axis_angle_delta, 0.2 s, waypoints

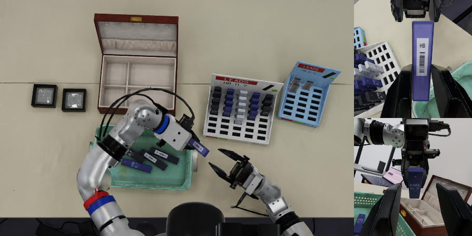R 239 -60 193, 40 82 40, 78 -53 32, 38. L 276 0 192, -27 -74 -62, -78 54 -31, 19. Camera 1 35 1367, 28 1 -96, 3 -100 0

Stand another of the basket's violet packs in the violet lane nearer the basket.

right position: 0.1 0.6 0.2; rotation: 0.11 0.53 0.84 0.6; gripper: 3.8
left position: -0.1 -0.1 0.3; rotation: -0.54 0.77 -0.34 0.7; gripper: 0.7
